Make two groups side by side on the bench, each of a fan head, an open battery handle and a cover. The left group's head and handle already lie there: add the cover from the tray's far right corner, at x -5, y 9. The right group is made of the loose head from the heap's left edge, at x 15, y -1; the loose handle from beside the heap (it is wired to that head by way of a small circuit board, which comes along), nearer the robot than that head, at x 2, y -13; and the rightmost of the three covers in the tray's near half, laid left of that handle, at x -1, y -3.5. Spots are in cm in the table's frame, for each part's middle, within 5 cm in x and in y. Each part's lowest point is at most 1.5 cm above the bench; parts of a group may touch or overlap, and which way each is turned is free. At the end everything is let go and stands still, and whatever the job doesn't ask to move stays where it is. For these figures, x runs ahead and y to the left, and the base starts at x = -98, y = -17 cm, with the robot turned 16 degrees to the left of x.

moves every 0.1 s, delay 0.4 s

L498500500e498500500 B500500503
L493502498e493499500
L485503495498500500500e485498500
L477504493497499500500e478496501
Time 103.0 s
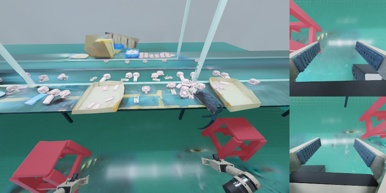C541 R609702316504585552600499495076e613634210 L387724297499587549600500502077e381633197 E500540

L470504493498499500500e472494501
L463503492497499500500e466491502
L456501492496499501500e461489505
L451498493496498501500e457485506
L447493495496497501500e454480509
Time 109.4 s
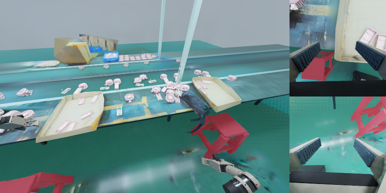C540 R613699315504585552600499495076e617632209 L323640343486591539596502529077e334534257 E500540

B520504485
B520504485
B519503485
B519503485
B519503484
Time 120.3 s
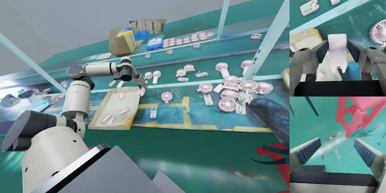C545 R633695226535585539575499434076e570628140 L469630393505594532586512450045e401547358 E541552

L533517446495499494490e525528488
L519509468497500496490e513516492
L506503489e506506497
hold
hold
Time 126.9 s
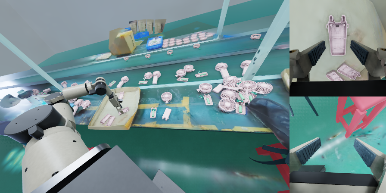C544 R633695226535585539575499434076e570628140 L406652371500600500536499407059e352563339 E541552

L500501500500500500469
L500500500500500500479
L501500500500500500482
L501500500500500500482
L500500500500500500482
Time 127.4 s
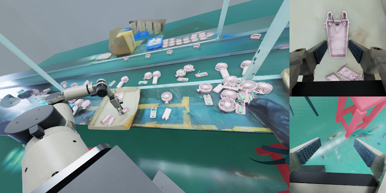C544 R633695226535585539575499434076e570628140 L406654371500600499536499407047e352563339 E541552

L500496500
L501492500
L502485500
L502479500
L506473500
L510468499
L516469499
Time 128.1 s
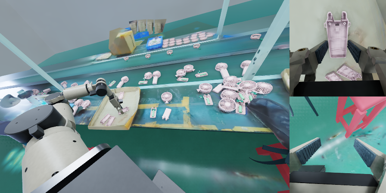C544 R633695226535585539575499434076e570628140 L406649371500600499536499407047e353562339 E541552

L520471498
L512484499e508504506
L504497500e502506501
L500501499
hold
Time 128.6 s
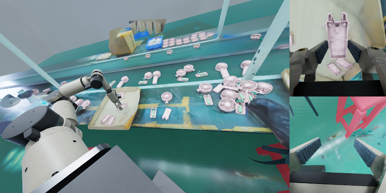C545 R633695226535585539575499434076e570628140 L412634370500600499536499407047e355561341 E541552

hold
B504496496
B507493491
B510489487
B513487485
B514487483
B514487483
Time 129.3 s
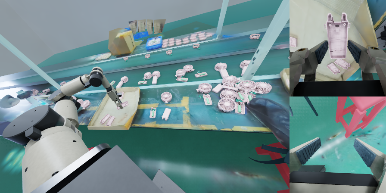C545 R634695225535585539575499434076e571628139 L414634370500600499536499407047e359562343 E541552

B514487483
B514487483
B514487483
B514487483
B514487483
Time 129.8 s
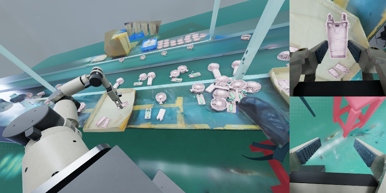C544 R638697224535585538575499434076e575630139 L418636370500600499535499406047e362565342 E541552

B514487483
B514487483
B514487483
B514487483
B514487483
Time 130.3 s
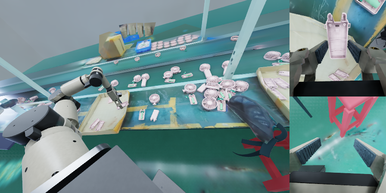C545 R638699223536585538574499433076e574632139 L420638371500600499534499406047e364566344 E541552

B514487483
B514487482
B514487482
B514487482
B514487483
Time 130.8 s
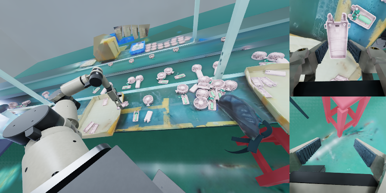C545 R636701224536585538575499433076e573634139 L418640370500600499535499406047e361568343 E541552

B514487483
B514487483
B514487483
B514487483
B514487483
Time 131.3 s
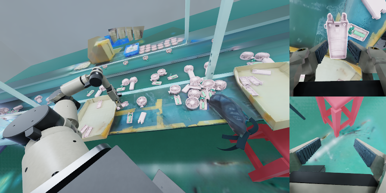C546 R638700224535585539575499434076e575633139 L418639368500600499536499407047e362568341 E541552

B514487483
B514487483
B514487483
B514487483
B510491487
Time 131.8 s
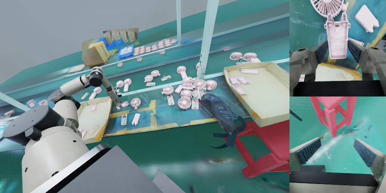C544 R636698223536585538574499433076e572631139 L420637372500600499534499406047e363565346 E541552

B507494492
hold
hold
hold
hold
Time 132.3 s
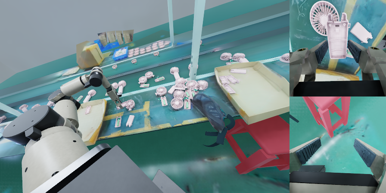C545 R635699225535585539576499434076e573632140 L415638369500600499536499407047e357566341 E541552

hold
L502501500e502501501
L508503499502499502490e509505506
L515506498503497504490e519510511
L524509495502496504490e527516514
L531513490503494503490e533522514
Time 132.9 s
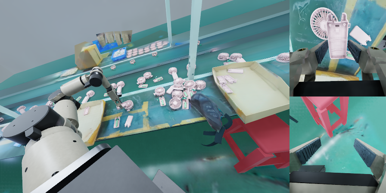C544 R631695222536585538574499433076e567628138 L414635371499600500535500406047e360565346 E541552

L537516484503493502490e537529511
L541518478501491500490e540536506
L542520472500489497490e538540499
L540520467499488496490e535541493
L534518466497487496490e531538488
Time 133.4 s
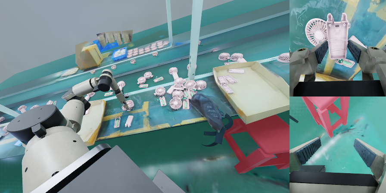C544 R631695222536585538574499433076e566628138 L428640367493600506544508410047e372574349 E541552

L527514469496488496490e525533486
L520511475497490497490e518525487
L511507484498494498490e511514492
L504502494e504505497
hold
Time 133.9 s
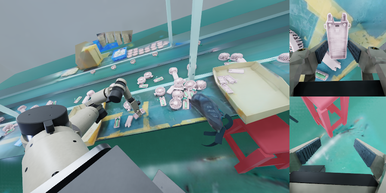C544 R631695222536585538574499433076e566628138 L448650349499600502566502425047e389593347 E541552

hold
hold
hold
L500503500
L500507501
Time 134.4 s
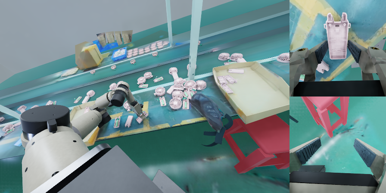C544 R631695222536585538574499433076e566628138 L450652346500600500568500427047e392599344 E541552

L500510501
L500511500
L499506499500500501516
L499501500500500501516
L500500500500500500513
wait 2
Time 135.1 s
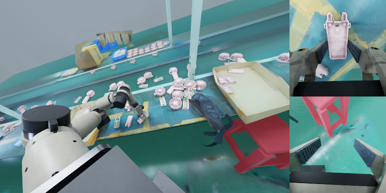C544 R631695222536585538574499433076e566628138 L450656347500600500568500427054e391600343 E541552

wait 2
L500497500
L501493500
L502487502
L502482504
L506479509502506497492
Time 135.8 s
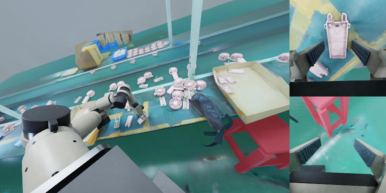C544 R631695222536585538574499433076e566628138 L450655346500600500568500427062e392599343 E541552

L509476514503513494492e500494505
L504486509502508496494
L501497502
hold
hold
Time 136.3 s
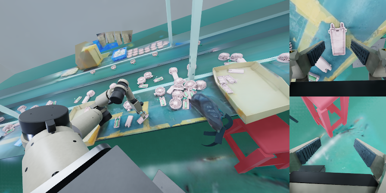C544 R631695222536585538574499433076e566628138 L452645351505600502560499420055e394596346 E541552

L502501501e501499501
L507501505499502500500e504497502
L513502511498505499500e508495504
L519503517498507498500e511492506
L522502522498508498500e514489508
L525501528498508498500e517486509
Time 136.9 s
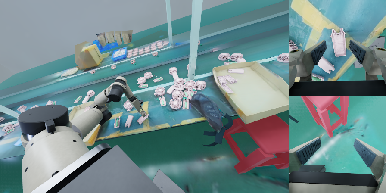C544 R631695222536585538574499433076e566628138 L455645353506600501558498418055e396594347 E541552

L527500533499509497500e518484509
L527498538501509495500e517483509
L525496542502508495500e517482508
L521494544503507495500e517481507
L518491545504507495500e515482506
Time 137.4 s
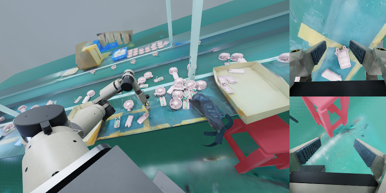C544 R631695222536585538574499433076e566628138 L467646365510599497544493411055e402589351 E541552

L514490544505506495500e515482505
L510489540506504496500e511484504
L506490534505503497500e510486503
L504491526504503497500e507489502
L502494515503501499500e504494501
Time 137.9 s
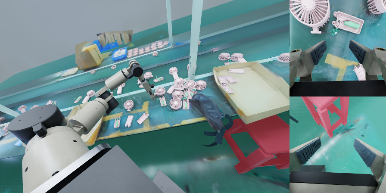C544 R631695222536585538574499433076e566628138 L480642392521598502529496404055e411579354 E541552

L501498505e502498500
hold
hold
hold
hold
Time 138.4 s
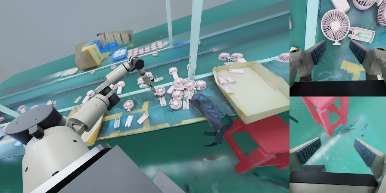C544 R630695222536585538574499433076e566628138 L481639401524597507526500404055e414575355 E541552

L498506500
L497512500500499499500
L497513500
L498512501499499499500
L498512501
L498512500500499499500
L499511499
L499509499
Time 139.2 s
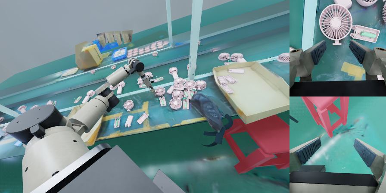C544 R630695222536585538574499433076e566628138 L480645402525597507528499404055e413578355 E541552

L499505500
L499505500
L500507500
L500507500
L500506500
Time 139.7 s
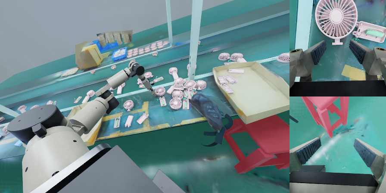C544 R630695222536585538574499433076e566628138 L480649401526596507529499404055e412580354 E541552

L500503500
L500503500
L500505500
L500505499
L500502500
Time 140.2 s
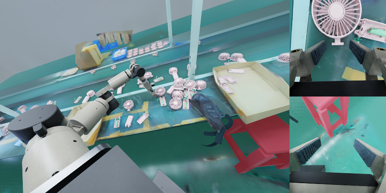C544 R630695222536585538574499433076e566628138 L480652402526596507529499404055e412581353 E541552

L500500500500499500466
L500500500500499500466
L499500500500500500476
L500500500500500500483
L500500500500500500483
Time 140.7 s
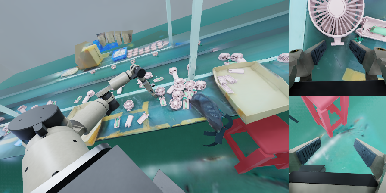C544 R630695222536585538574499433076e566628138 L480654401526596507529499404045e412582353 E541552

L500500500500500500483
L500498500
L500495500
L500491500
L500488500
L500492501
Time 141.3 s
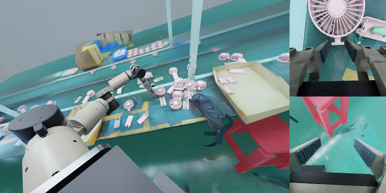C544 R630695222536585538574499433076e566628138 L480654401526596507529499404038e412582353 E541552

L500498501
hold
hold
hold
hold
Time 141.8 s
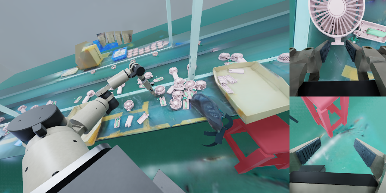C544 R630695222536585538574499433076e566628138 L480650401526596507529499404038e412580354 E541552

hold
Le500500500
L499499499500498500490e498500500
L497498498499495501490e496500500
L496498497499494501490e495500501
L495498496500493501490e492500501
L493498494500491502490e490501501
L492498493500489501490e490501500
L491498492500488501490e488500500
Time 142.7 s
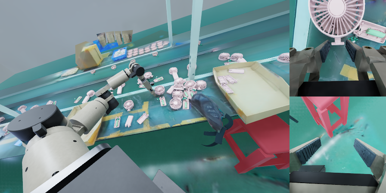C544 R631695222536585538574499433076e566628138 L479649400524597508537499407038e410580354 E541552

L490498491499488502490e489499501
L489498490500487502490e489499500
L489499489500486501490e486500500
L488500487500486501490e486500500
L486499486501486501490e486500499
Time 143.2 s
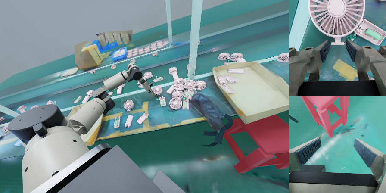C544 R631695222536585538574499433076e566628138 L474648396520597512555499416038e404581354 E541552

L486499486501486501490e486500499
L486500486500485500490e487499499
L486500485500486500490e487499499
L486500485501487500490e488499499
L487500485501487500490e488499499
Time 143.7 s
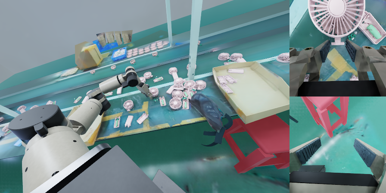C544 R631695222536585538574499433076e566628138 L466647388513598518578501438038e396580354 E541552

L487501486501488500490e489499499
L489501487501490499490e489499498
L490500488500491499490e491499499
L491500490500492499490e493499499
L492501491501494500490e494499499
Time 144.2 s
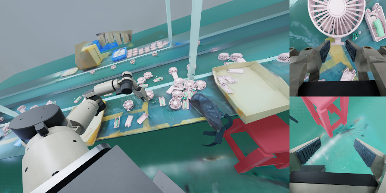C544 R631695222536585538574499433076e567628138 L459647380509597522591501459038e390580354 E541552

L494501494501496500490e496499499
L497500497e498500499
Le500500500
hold
hold
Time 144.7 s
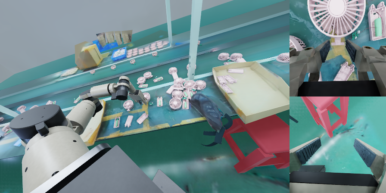C544 R631695222536585538574499433076e567628138 L455647376507597524595500470038e387579353 E541552

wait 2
L500505500500498500490
L500510500
L500510500
L500510500
L499509500
L499507500
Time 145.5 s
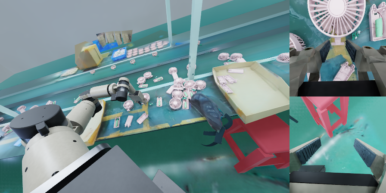C544 R631695222536585538574499433076e567628138 L455650376507597524596500472038e386580353 E541552

L500504500499500500517
L500501500499500500517
L500500500500500500514
hold
hold
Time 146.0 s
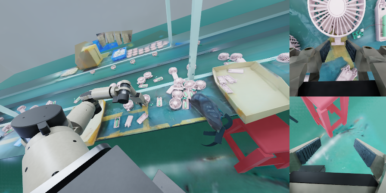C544 R631695222536585538574499433076e567628138 L455653376507597523596500472040e386581352 E541552

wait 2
L500494500
L500488500
L505480500495495501510
L509473501490490502510
L522467503493493501507
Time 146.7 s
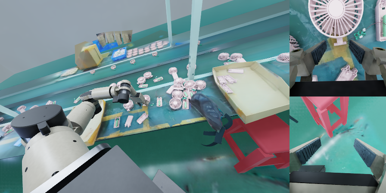C544 R631695222536585538574499433076e567628138 L455652376507597523596500472054e388580353 E541552

L531463504496497500500
L519479503
L505495501
hold
hold
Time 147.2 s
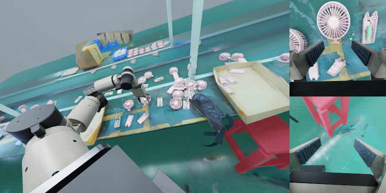C544 R631695222536585538574499433076e566628138 L463637376502599512598500483063e397574356 E541552

hold
L505502501500499500500e506500500
L519505502499498500500e521499500
L534508503498496500500e536498498
L541510503498496501500e545497496
L541509503499496501500e545496493
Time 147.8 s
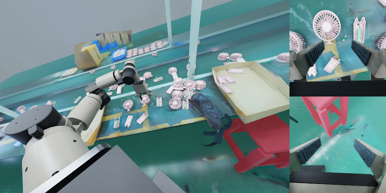C544 R631695223536585538574499433076e567628138 L466637377503599512599499484063e406571357 E541552

L535506502500496500500e538496492
L522503501e523497494
L508501500e509499497
hold
hold
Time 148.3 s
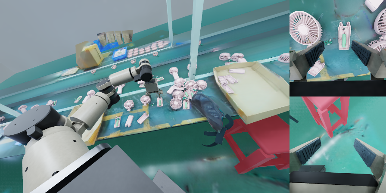C544 R631695222536585538574499433076e566628138 L487641378501600510600500491063e422570355 E541552

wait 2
L499506502
L499512503
L499512502
L499512502
L500514502
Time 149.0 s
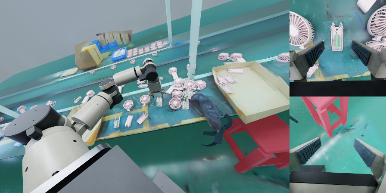C544 R631695222536585538574499433076e566628138 L487643379501599510600499491063e426571353 E541552

L500514501500501500500
L499512500
L499508500
L499507501
L500509500
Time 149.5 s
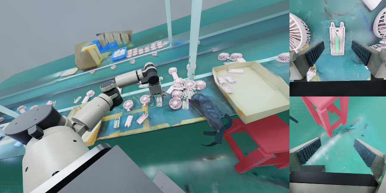C544 R631695222536585538574499433076e566628138 L487650380502599510600499490063e426574353 E541552

L500509500
L499505500
L499504500
L500506500
L500504500
